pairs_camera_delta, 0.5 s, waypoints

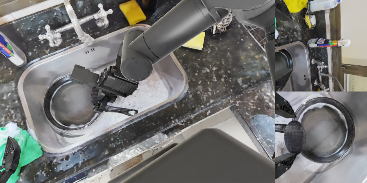R -147 18 742, -41 23 88, 21 -92 34, 87. L -380 117 496, -19 -78 59, 98 -20 6, 108. Camera 821, 0 -34 -94

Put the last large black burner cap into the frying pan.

R: position x=-70 y=+18 z=+35 rotation rx=-1.1 ry=+3.9 rz=-0.7 grip=-13
